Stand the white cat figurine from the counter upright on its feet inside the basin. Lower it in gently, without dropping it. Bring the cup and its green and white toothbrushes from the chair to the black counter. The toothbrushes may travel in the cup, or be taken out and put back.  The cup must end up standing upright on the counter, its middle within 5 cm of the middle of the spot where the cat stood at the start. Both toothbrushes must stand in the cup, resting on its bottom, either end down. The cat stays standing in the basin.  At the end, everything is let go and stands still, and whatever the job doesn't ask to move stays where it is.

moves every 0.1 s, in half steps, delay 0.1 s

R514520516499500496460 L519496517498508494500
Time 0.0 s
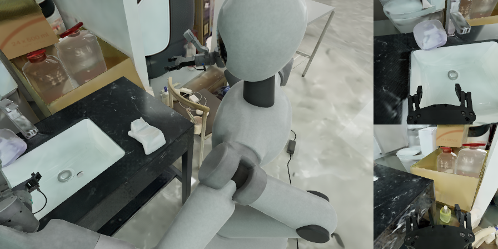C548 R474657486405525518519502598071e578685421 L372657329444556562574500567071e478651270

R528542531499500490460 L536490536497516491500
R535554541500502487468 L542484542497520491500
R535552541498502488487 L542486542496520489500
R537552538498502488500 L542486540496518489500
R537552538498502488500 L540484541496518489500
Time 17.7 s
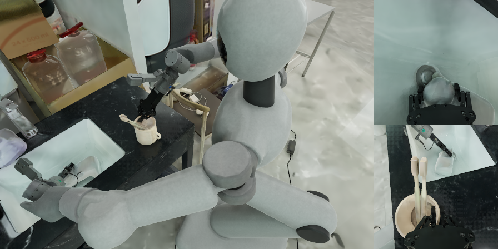C548 R451662397441569459443501582009e548628478 L373711368477570567553451570067e455631299

R497500503 L503506497
L501506497
L501506497
L501506497
L501504497
L501504497
L501504497
L501504497
L501504497
L501504497
L501504497
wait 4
R502500499500498500515 L500502500500500500514
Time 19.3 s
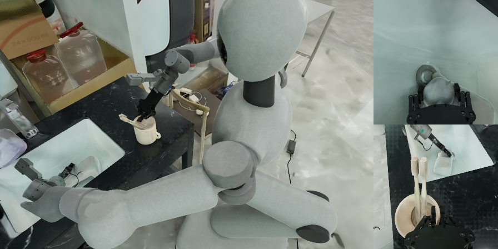C548 R450662397440569459444500583009e548628478 L373711368477571567553451569067e455631299

R502500499500498500515 L500502500500500500505
R501500502500500500512
hold
hold
hold
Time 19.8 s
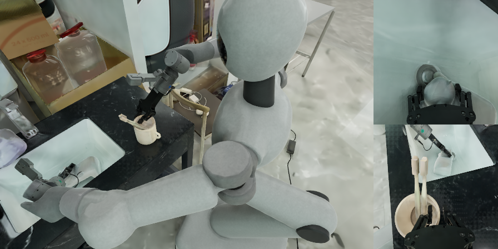C548 R450662397440569459443500582022e548627478 L373712368477571567553452570071e455631299

hold
R503480501 L492474490
R505460502 L485450480
R506440506 L474416473
R512434509 L472394480
R515430514e514448510 L480380484
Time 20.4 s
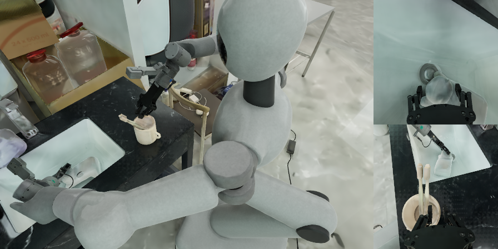C548 R452654398441569458443501582022e548624479 L371704363478572566552452570071e455626295

R519430519e521442512 L489374487
R523430524 L500368487506500504500
R527432522 L507364489506500504500e519458445
R529430524 L511364488505500502500e520464448
R530430525e539454508 L511364490506500504500
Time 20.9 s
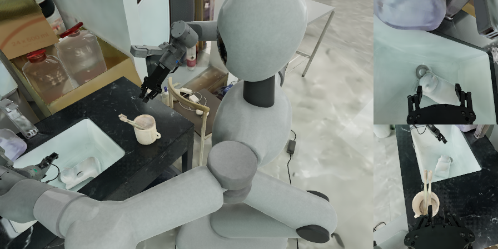C548 R459637402441569458443501582022e554614481 L373677358479573565552452571071e457615285

R517458517e527464503 L503410497506498504500
R503486509 L497456503506500504500
R502500499 L498482505
L495482504
L495484504
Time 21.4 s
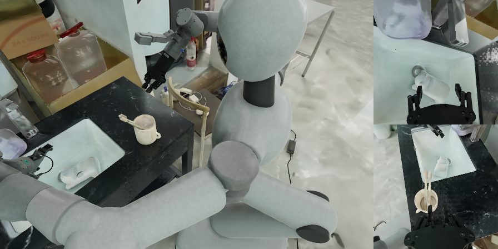C548 R462630405440569459443500582022e558609482 L374665357478572566552452570071e459611280

L495484504
L497486503
L499490503
L498494501
L497498499
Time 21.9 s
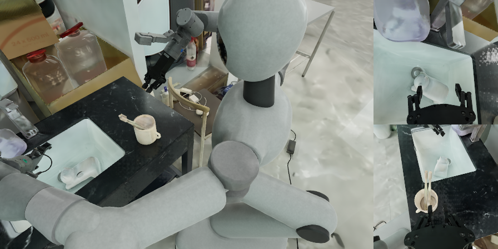C548 R462630405440569459443500582022e558608482 L374663358478571567553451569071e459610280

hold
hold
hold
hold
hold
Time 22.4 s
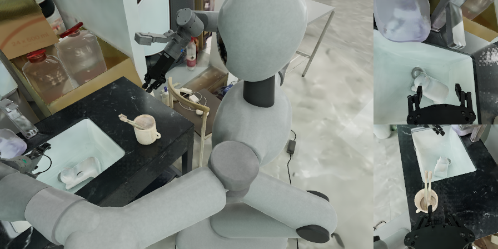C548 R462630405440569459443500582022e558608482 L374663357477571567553451569071e459610280

hold
hold
hold
hold
hold
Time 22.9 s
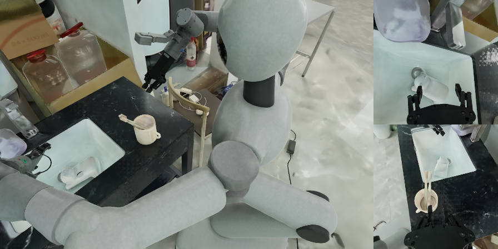C548 R462630405440569459443500582022e558608482 L373663357477571567553451569071e459610280

hold
hold
hold
hold
hold
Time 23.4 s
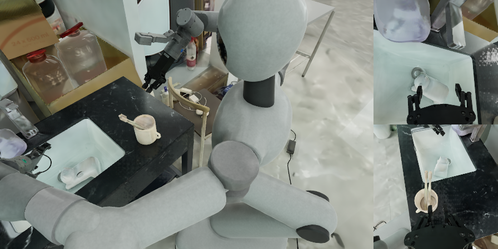C548 R462630405440569459443500582022e558608482 L373663357477571567553451569071e459610280

done
